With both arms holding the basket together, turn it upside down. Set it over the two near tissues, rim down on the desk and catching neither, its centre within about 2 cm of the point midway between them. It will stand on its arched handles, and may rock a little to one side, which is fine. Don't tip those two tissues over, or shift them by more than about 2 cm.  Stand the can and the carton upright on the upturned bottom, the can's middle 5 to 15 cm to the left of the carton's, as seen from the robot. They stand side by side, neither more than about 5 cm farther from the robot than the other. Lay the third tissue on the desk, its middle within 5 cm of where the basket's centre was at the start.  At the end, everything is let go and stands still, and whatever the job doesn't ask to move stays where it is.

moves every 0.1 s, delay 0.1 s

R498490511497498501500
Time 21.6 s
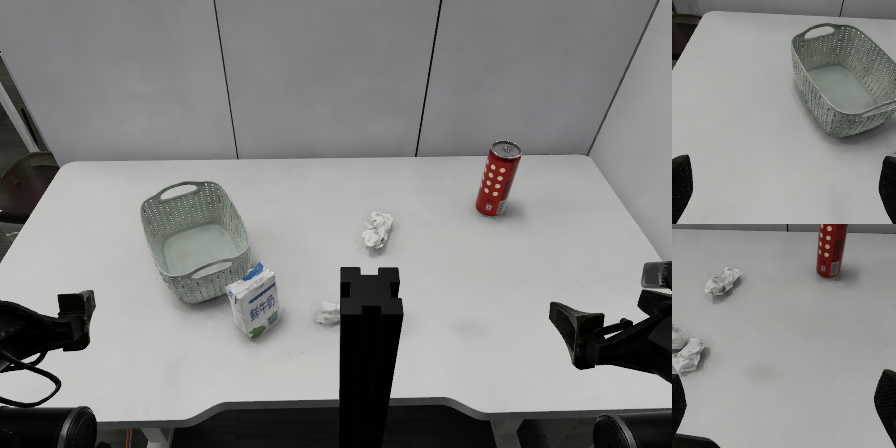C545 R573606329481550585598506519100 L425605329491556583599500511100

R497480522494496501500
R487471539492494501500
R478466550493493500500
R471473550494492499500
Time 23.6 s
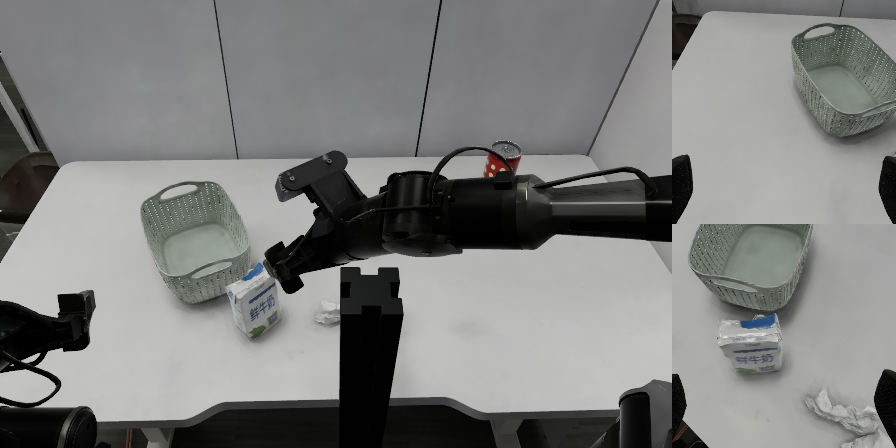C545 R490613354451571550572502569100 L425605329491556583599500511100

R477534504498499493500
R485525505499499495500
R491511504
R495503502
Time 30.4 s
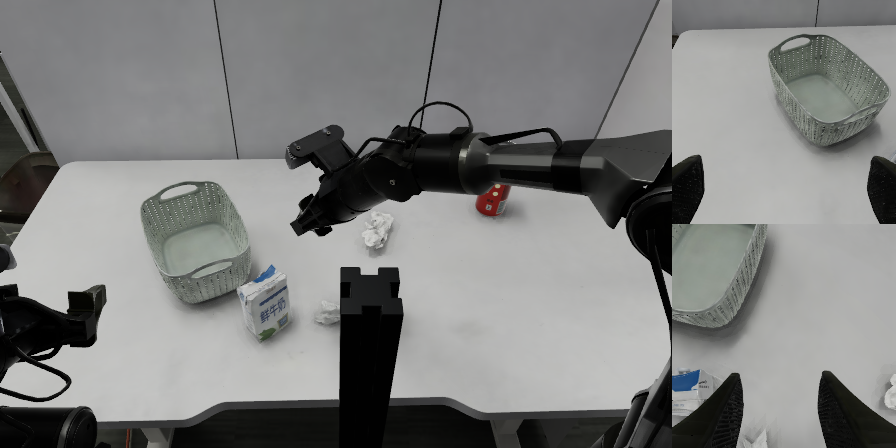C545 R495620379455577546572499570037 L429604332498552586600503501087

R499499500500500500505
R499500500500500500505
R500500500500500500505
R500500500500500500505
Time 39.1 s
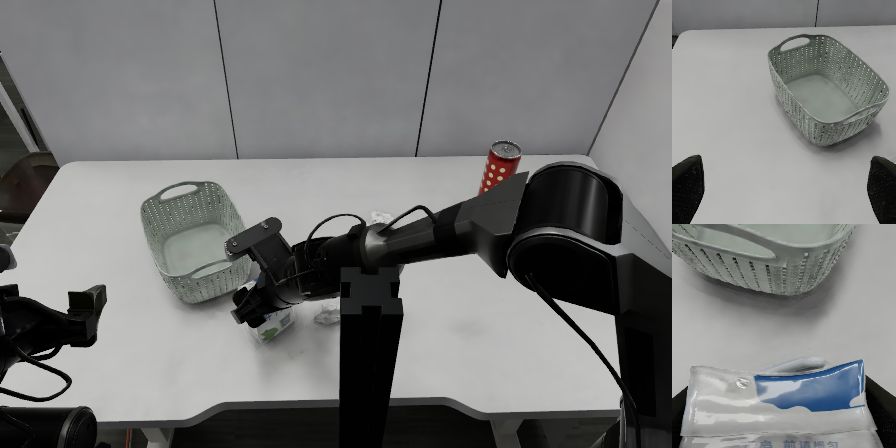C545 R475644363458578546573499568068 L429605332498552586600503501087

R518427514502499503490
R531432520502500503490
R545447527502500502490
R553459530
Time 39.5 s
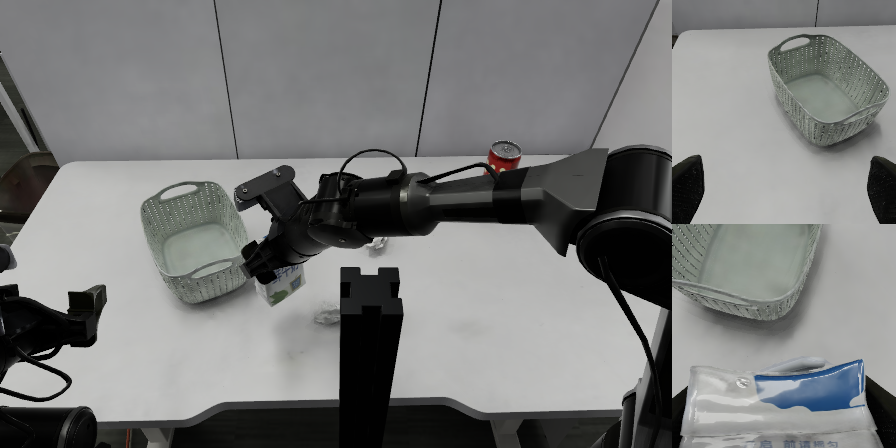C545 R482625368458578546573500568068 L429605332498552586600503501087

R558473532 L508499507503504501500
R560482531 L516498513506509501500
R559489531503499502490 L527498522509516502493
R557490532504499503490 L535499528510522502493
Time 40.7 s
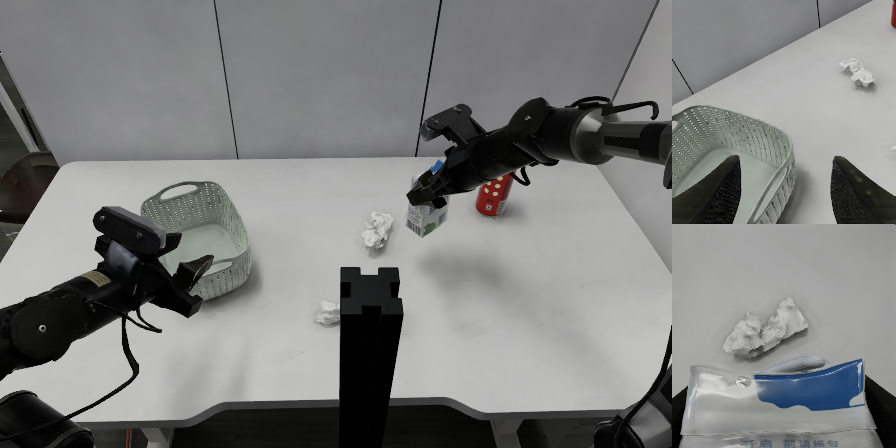C545 R541626400456577546574502567068 L460616358539542582581526448044

R536533520 L498527514506498535486
R526533515 L496523511506499534486
R513528509 L496519508505500533487
R505525504 L497516507505500532493
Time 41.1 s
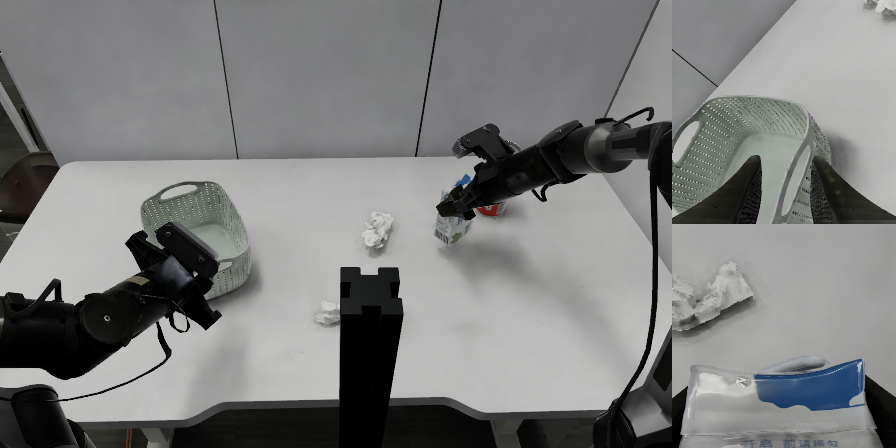C545 R554639407455577546574503568068 L460626362521548585565558451023

R501518502 L497513505505500532500
R500513501 L496512503504500531500
R500509501 L497509502503500527500
R499507500 L498507502503500523500
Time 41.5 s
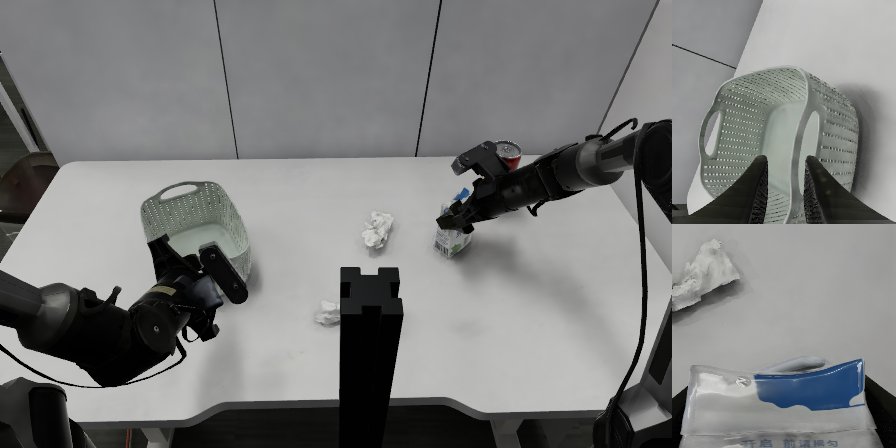C545 R555647408456577546573501568068 L458632364502550587538580453018

R499504499 L499504501502500516500
R499502499 L501503501501500511500
R500502498 L502501501501501505500
R500502498 L503501500
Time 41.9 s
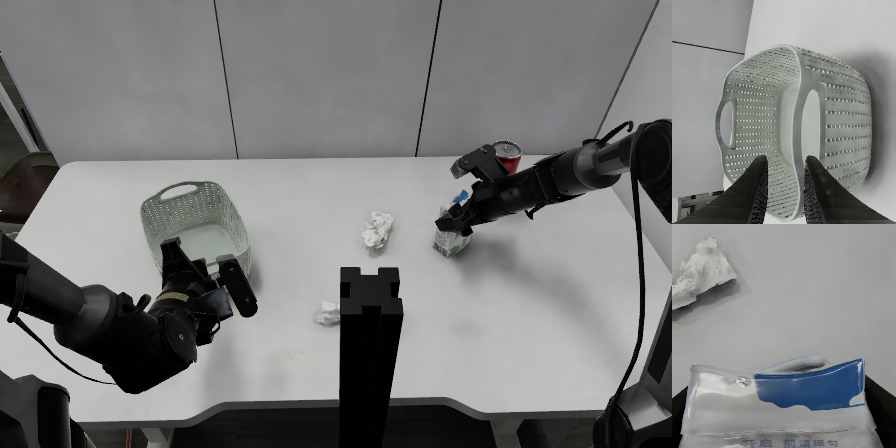C545 R555648408455576548573501568068 L456634364492547588523586455018

R500502497 L504500500
R500502497 L504500500
R500502497 L504501500
R500502497 L504501500
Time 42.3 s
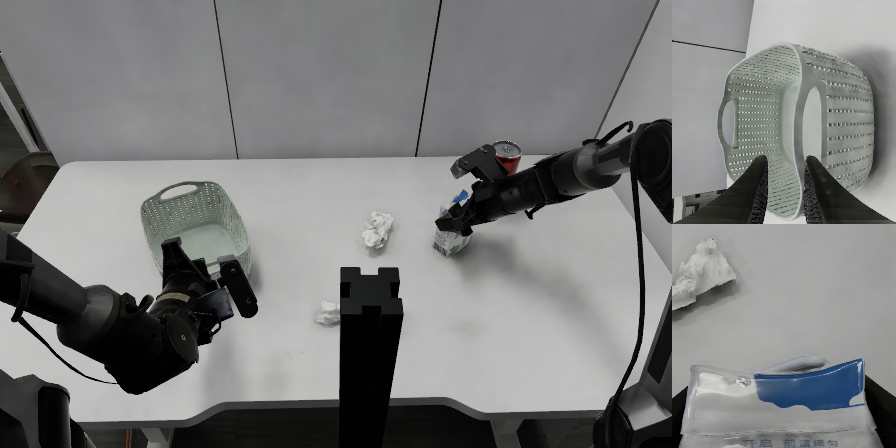C545 R555648408455576548573501568068 L456634364492547588522587456018

R500502497 L504500500
R500502497 L503500500
R500502497 L502500500
R500502498
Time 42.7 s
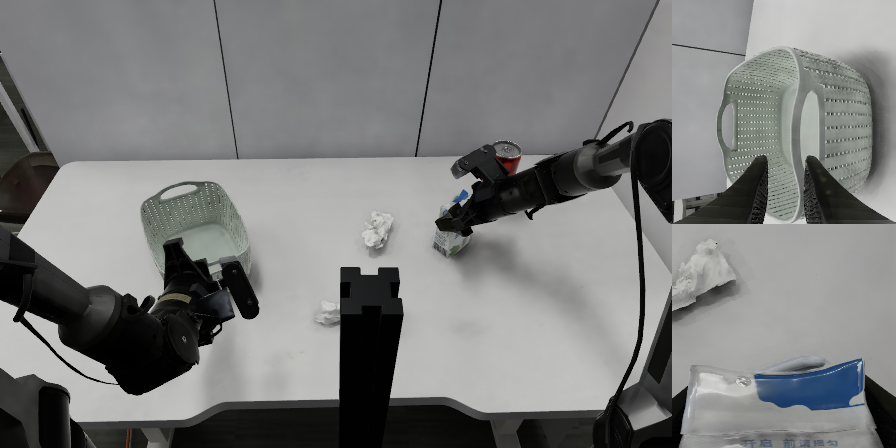C545 R555648408455575548573501568068 L457634364493547588522587455018

R500501498
R500501498
R500501498
R500501498
R500501498
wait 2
R500501499499500500518 L502503505
R499501499500500500518 L503505509
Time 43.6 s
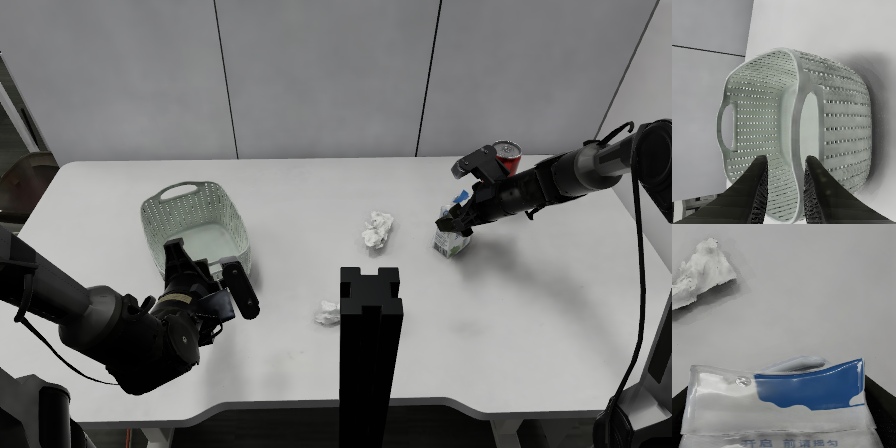C545 R555648408455576548574501568071 L457634364493547588521587455018

R499500500500500500523 L503508514501500500500
R499497504502499500514 L503511517
R501492503502499500508 L502512518
R503489500 L501511518
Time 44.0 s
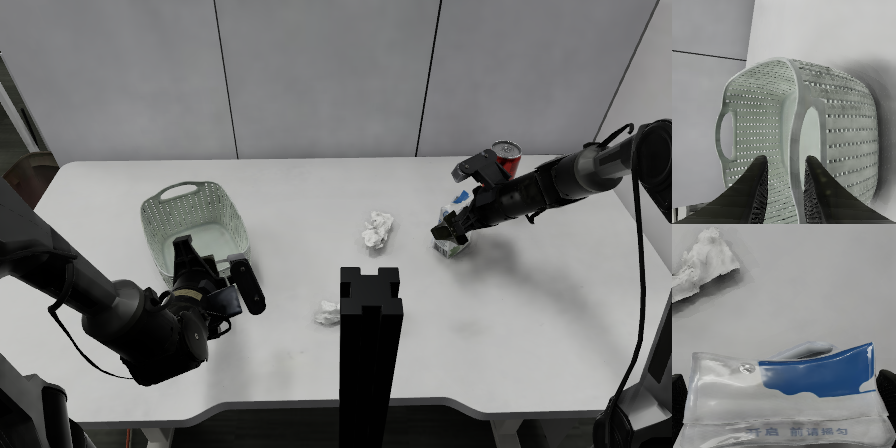C545 R555650406455577546574503567097 L458636369493545589520588457018

R509480494 L500510515
R514472488 L500509513
R516469484 L499508509
R515469483 L499506505
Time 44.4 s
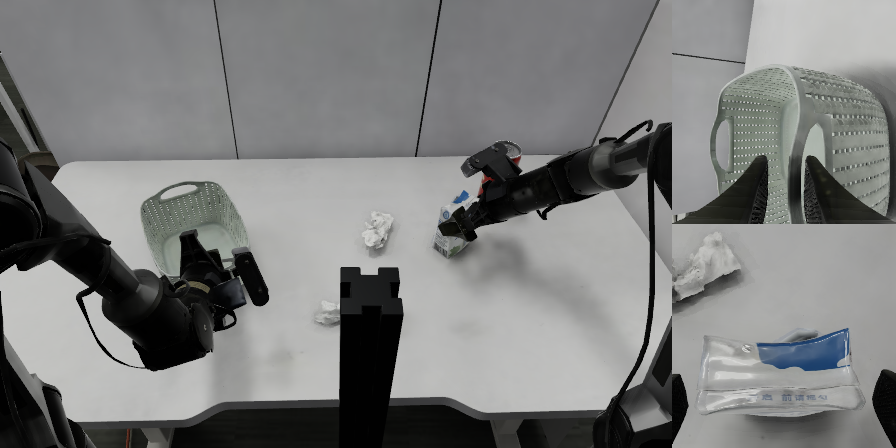C545 R558644404455576547574502567098 L458639374493545589521588457018

R511476487 L499504502500500499482
R508482490 L499503501500500499482
R504490494 L498501501500499499493
R502494497 L497501500500499499493
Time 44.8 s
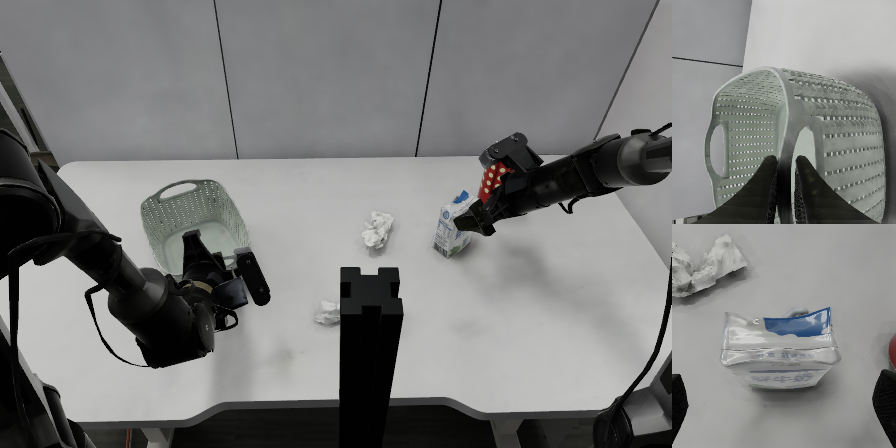C545 R562637400455576547574502568098 L459640375494545589521588457008

R501496499 L496501500499499500493
R501496500 L497501500
R500495500 L498501499
R500495500
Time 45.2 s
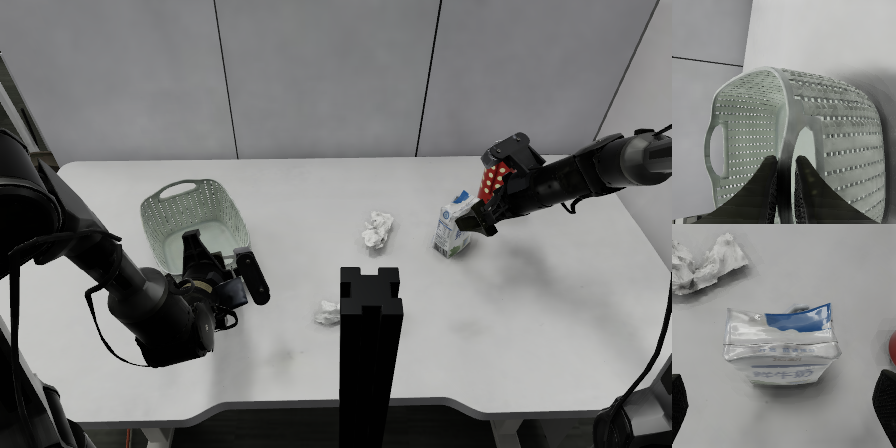C545 R562637399455576547574502568098 L459640375494545589521588457008

R500496500
hold
hold
hold
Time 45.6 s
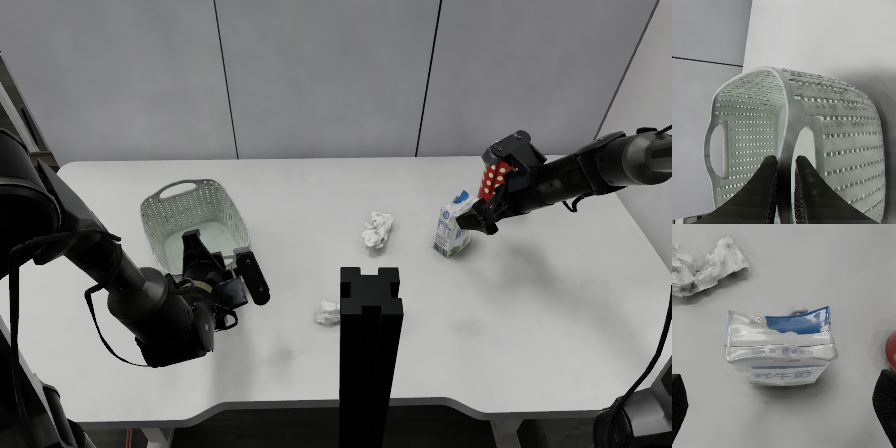C545 R562636400455576547573502568098 L459640375494545589521588457008

hold
R501498498503498495500 L500493500
R503496497506496491500 L501486501
R505493495509493484493 L502484501502506501493
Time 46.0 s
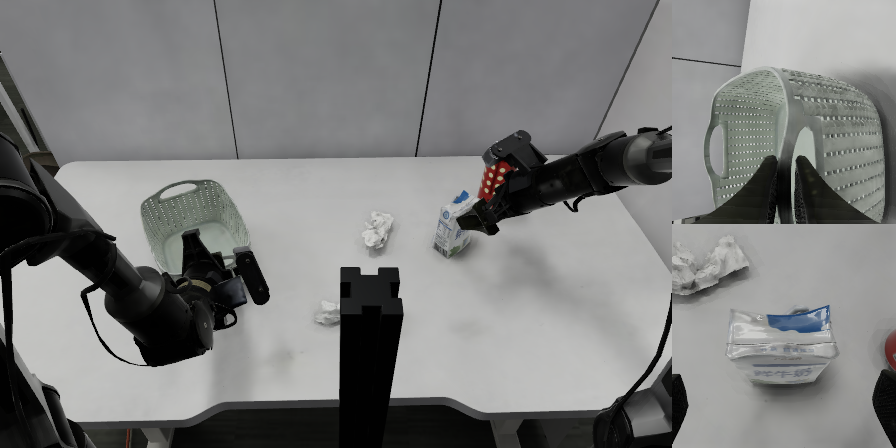C545 R563635399455576547573500569098 L459640374494547588521587455008

R505492495512491480493 L503483503505511503493
R504490494514489476490 L506483503507517505493
R504488493515487475493 L508483502508521507493
R502486492517486474491 L510483501508523507493
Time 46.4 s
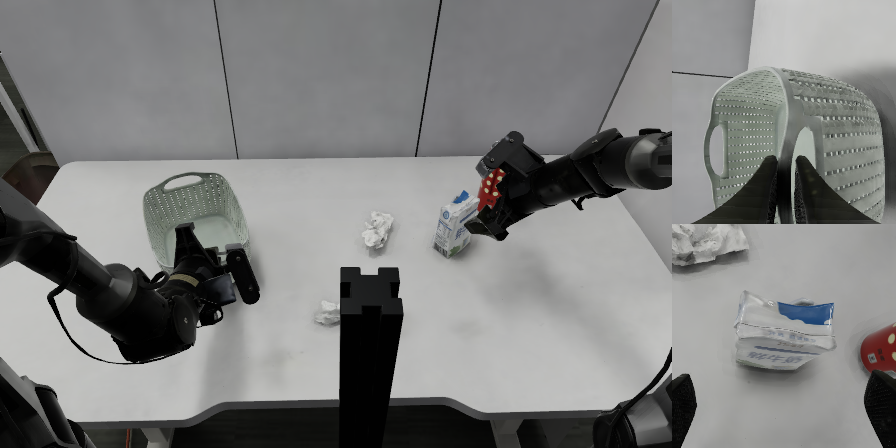C545 R564633395466578552562477575087 L458636374503545589514588455008

R501486492518486475494 L511483500508524506493
R499485492519485476491 L513483498508525506493
R498484492519485477493 L514483497508525506493
R496483492520483478491 L515484496508525506493
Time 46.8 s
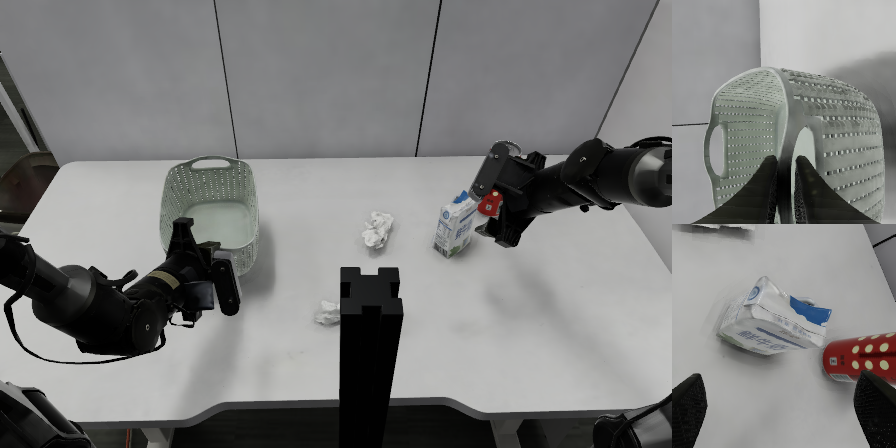C545 R564629391477576561538449577076 L459633373522541588497591458008

R495483492520483479494 L515484496508525505493
R492482492521482480490 L516484494508525505493
R490481491522481480493 L517484493508525505493
R488480491523481481490 L518485492508525505493
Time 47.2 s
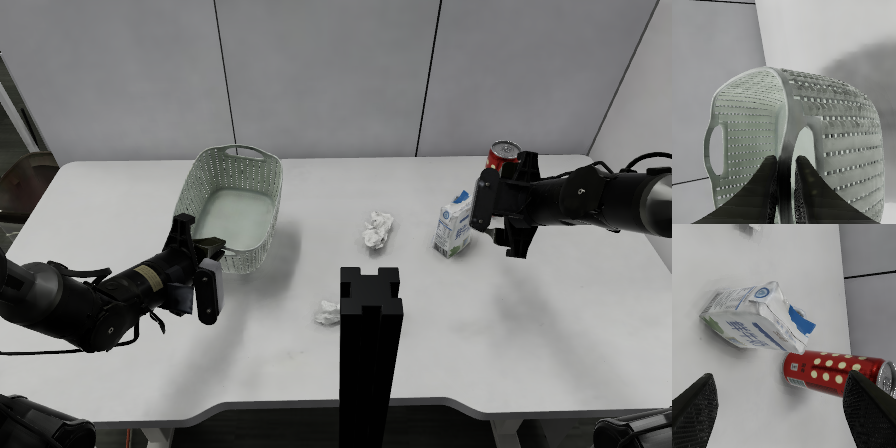C545 R562625387480567571509429570064 L462630371542539582481592466008

R487480491523480483493 L518484493508525504493
R486480491523479484490 L519482494509525504493
R483480490523478486492 L520480493510525503493
R479479488523477487489 L520481491510525503493
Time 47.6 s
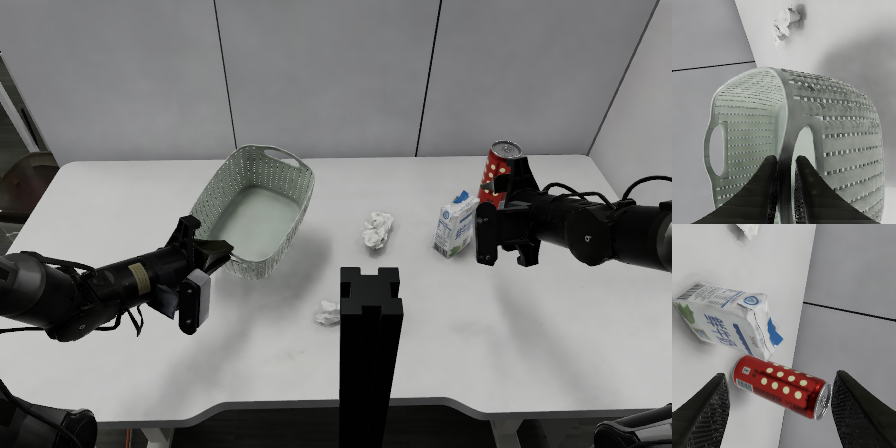C545 R559620382476554581478416550051 L465629368559540571466591476008

R477479488523477488492 L520482490509525503493
R476479488522477489489 L521483489509525503493
R475480488522476489492 L521485488508525503493
R474481487521475489488 L521487486507525502493
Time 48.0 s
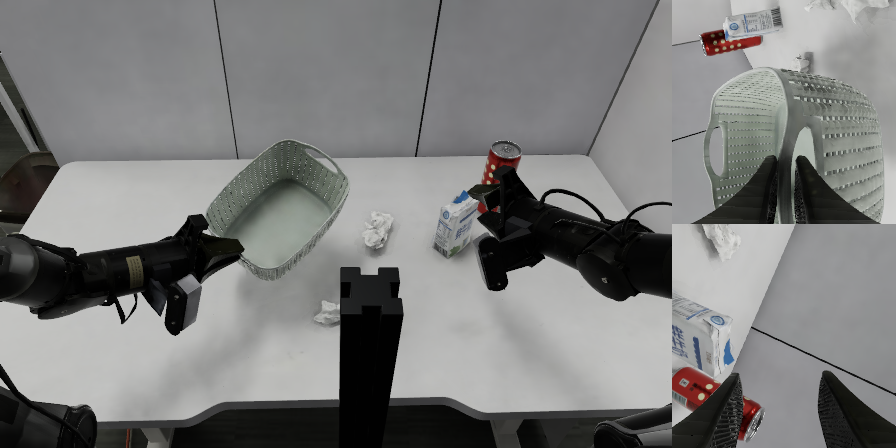C545 R554616378462540583456413522037 L470625365573539556457590494008

R474482487520475490491 L520488486506525502493
R474484487518474490490 L520489485506524502493
R473486488516473490493 L519490486505523502493
R474489490514472491494 L517491487504519502493
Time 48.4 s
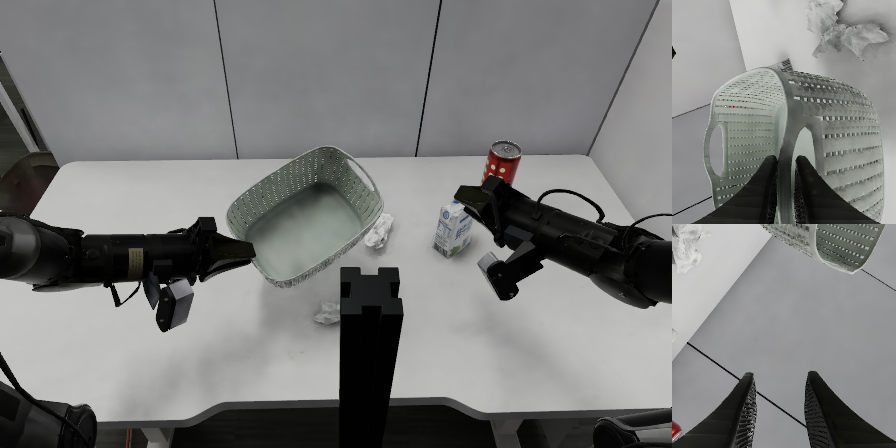C545 R547611375444529578443419490023 L475623361583540539452587511008

R474490493512471491500 L516492488503517501493
R476492495509470492500 L513493490502513500493
R478495496507470492500 L510494493502510499493
R482498497505473494500 L508494495501506498493
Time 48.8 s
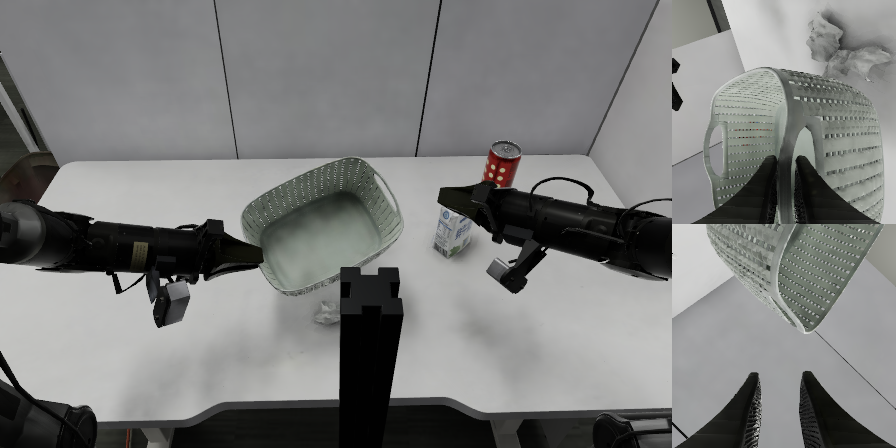C545 R540609373426529561441429461019 L478622358586543528451585521008

R486499498503477495500 L507494497501505497493
R490500499502483497500 L506494498501504497493
R493500499501488499500 L506494498501504497493
R495499500500492500500 L506494498501503497493
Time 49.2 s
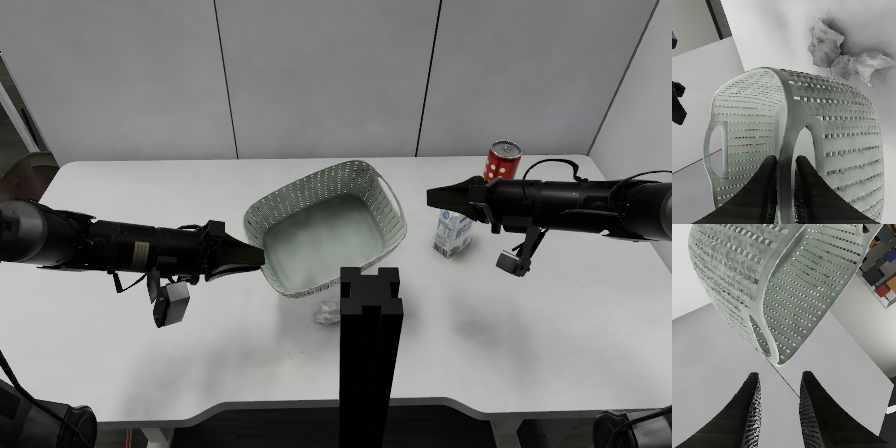C545 R537609372416532543447436445019 L478622358586543527451585522008

R496498500499495501500 L505495498501503498493
R497498501499497502500 L503497499
R497499501 L501498500
R498498501
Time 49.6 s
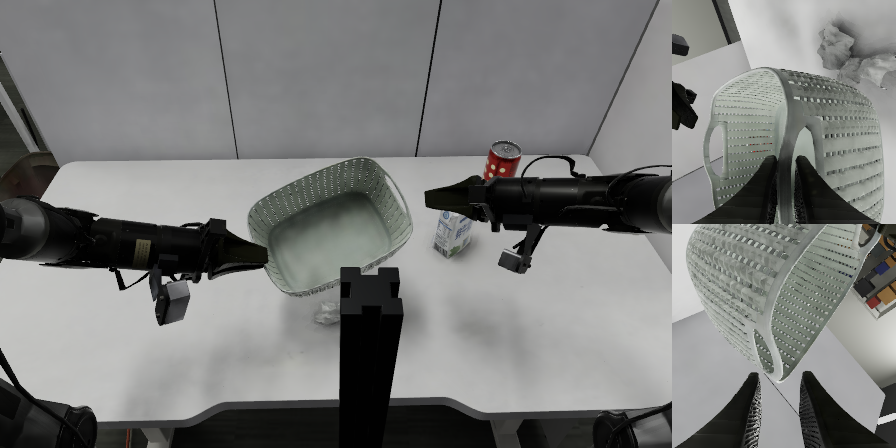C545 R536609372414533540449436443019 L480621357588541524454585524008

R498498501
R499498501
hold
hold
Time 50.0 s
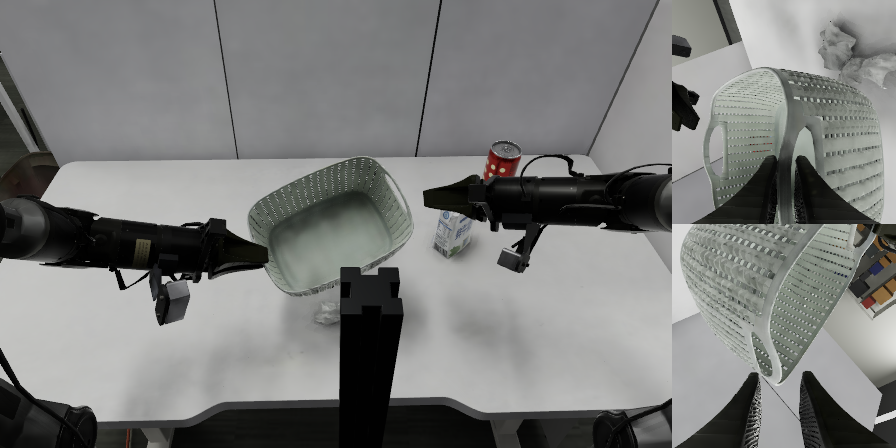C545 R535609372413532538451435442019 L480621357588541524454585524008

hold
hold
R496500505
R492499508500499500500
R487500513501497499500
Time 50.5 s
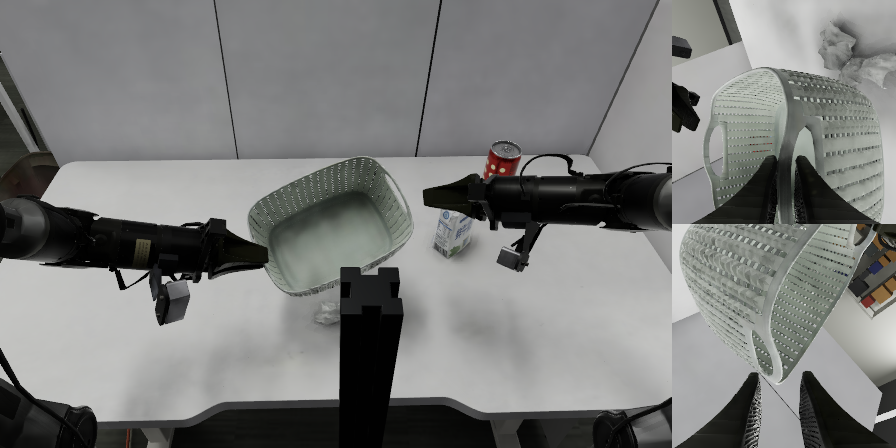C545 R535608373413531538451435442019 L480621357588541524454585524008

R483501516501496499500
R481503515
R481505512
R483506509
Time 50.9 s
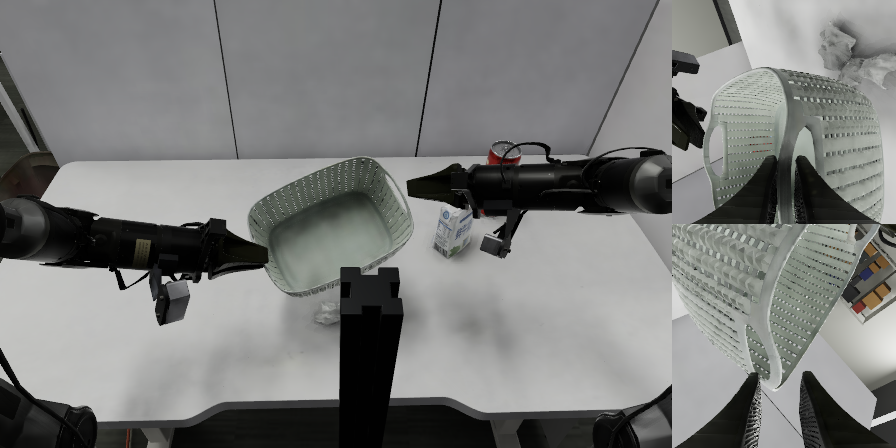C545 R530609378411531534454435440019 L480621357588541524454585524008

R486507508
R490505506
R493504505
R496503503501501499495
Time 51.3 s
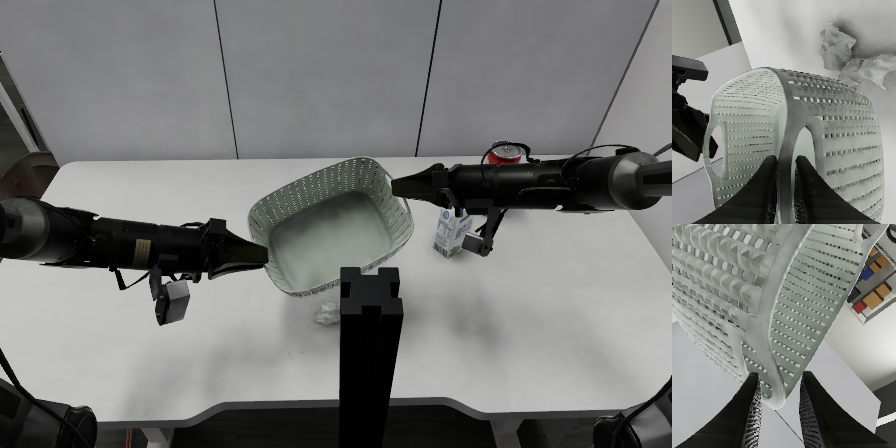C545 R525610380411531534454434441019 L480621357588541524454585524008

R498502502501500499495
R499501501501500498494
R499501500501500498495
R499502500501500498495
